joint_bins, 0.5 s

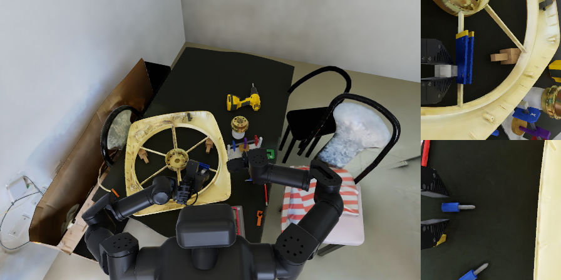R joints -78 -52 96 -114 9 63 80, 448 -256 27, 1 -18 -98, 100 8 0, 35. L joints -47 44 -65 -123 95 34 63, 465 11 69, 66 -27 -70, -37 -93 0, 18. Camera -105 -22 1185, 57 -1 -82, -4 -100 -2

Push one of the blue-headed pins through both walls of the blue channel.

130 129 128 130 128 128 126 74 128 128 128 128 128 128 128 0
